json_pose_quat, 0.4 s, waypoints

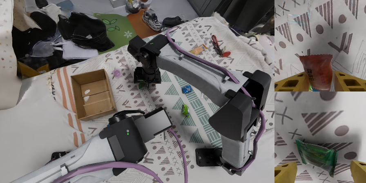R 344 -4 37, -2 3 -100, 0 -100 -3, 66. L 121 47 90, 3 -9 -100, -100 0 -3, 29. Camera 138 48 551, 29 -1 -96, -2 -100 1
{"right": {"position": [0.344, -0.004, 0.037], "rotation": [0.015, -1.000, 0.001, 0.008], "gripper": 0.066}, "left": {"position": [0.121, 0.047, 0.090], "rotation": [0.021, 0.706, -0.707, 0.044], "gripper": 0.029}}

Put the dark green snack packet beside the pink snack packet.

{"right": {"position": [0.332, -0.120, 0.077], "rotation": [0.017, -1.000, -0.003, 0.010], "gripper": 0.065}, "left": {"position": [0.132, 0.043, 0.089], "rotation": [0.022, 0.706, -0.706, 0.047], "gripper": 0.027}}
